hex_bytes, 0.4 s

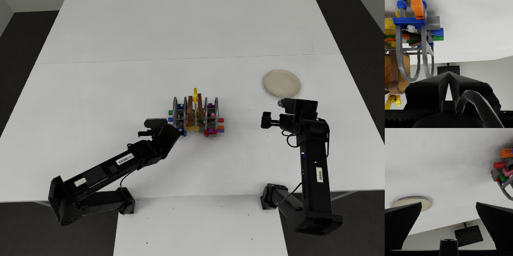R 303 748 451, -18 75 64, -98 -22 -2, 85. L -136 762 450, -6 46 89, -100 -6 -4, 0. Camera 908, -2 87 49, 100 2 0

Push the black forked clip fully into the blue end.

80080080080080080005D79FAB08C47FC9FA7E0FFF
